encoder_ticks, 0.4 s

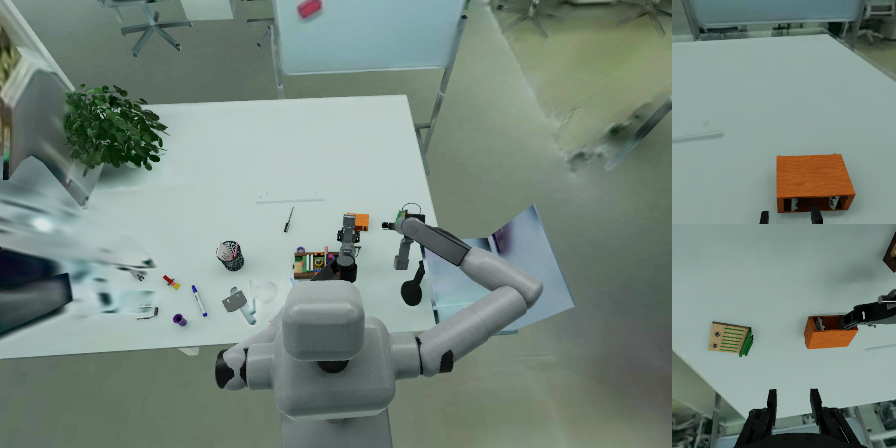R joints 92 65 -101 -108 -44 -27 50, 505 -239 189, 55 9 -83, 6 99 14, 32. L joints -27 -10 49 -62 -32 19 41, 574 -96 51, 86 -13 -50, -14 -99 0, 44. Camera -170 4 1345, 51 -3 -86, -6 -100 0
3098,2787,894,822,1552,1742,2622,32,1745,1932,2604,1346,1678,2266,2513,44

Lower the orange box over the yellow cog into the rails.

3098,2787,894,822,1552,1742,2622,33,1744,1935,2605,1345,1677,2266,2514,44
